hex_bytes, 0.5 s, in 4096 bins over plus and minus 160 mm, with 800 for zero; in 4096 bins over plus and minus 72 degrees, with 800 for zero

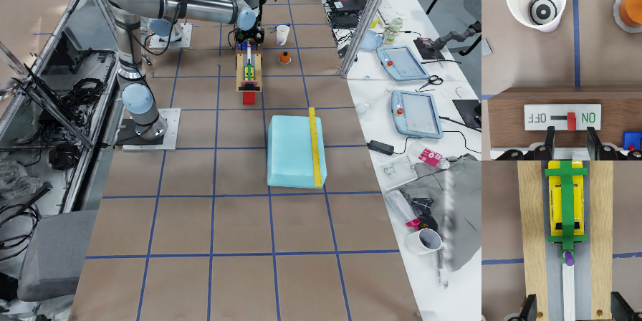R 34 818 1116, 0 100 0, -100 0 1, 72. L 91 842 1379, 0 100 0, -2 0 -100, 34. Camera 997, -1 87 49, 100 1 0

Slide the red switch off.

8008008008008008002C480679E98C7F48047F29DB
